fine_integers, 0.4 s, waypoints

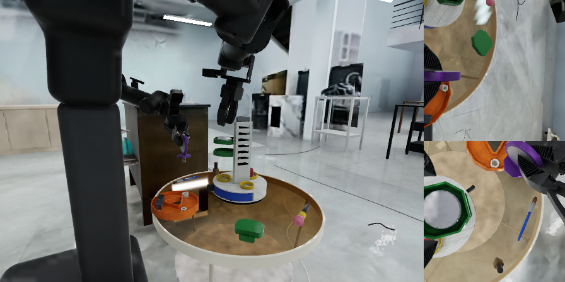R 403 -7 271, -13 16 -98, 80 60 -1, 70. L 258 55 204, -5 -88 -48, -100 5 2, 10. Camera -2 -698 377, 44 87 -21, 89 -45 1
40297,-712,27142,-13177,-26426,-1263,7000,25840,5506,20412,15262,-15841,8834,1021

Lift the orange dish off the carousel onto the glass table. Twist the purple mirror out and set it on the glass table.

40191,-501,27157,-13089,-26428,-1257,7036,21055,-1162,14305,12915,-17842,7239,0
